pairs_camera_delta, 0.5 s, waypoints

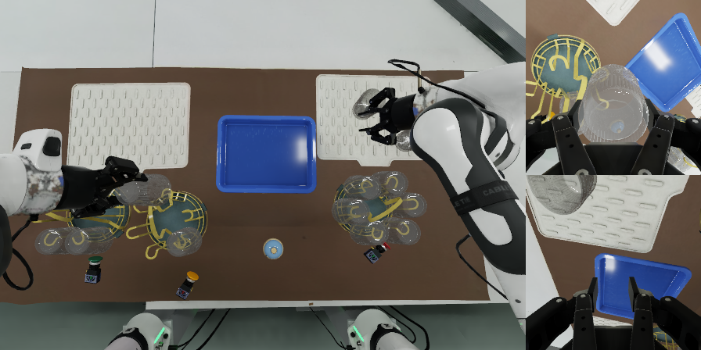R 275 -145 687, -40 -3 92, 6 100 6, 40. L -284 31 556, 33 8 94, 68 -71 -19, 69. Camera 856, 2 -12 -99

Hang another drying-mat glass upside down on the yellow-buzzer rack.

R: position x=+51 y=-38 z=+50 rotation rx=-3.5 ry=+13.8 rz=-0.4 grip=+1 | L: position x=-38 y=+23 z=-5 rotation rx=-1.5 ry=-11.8 rz=-0.8 grip=-40
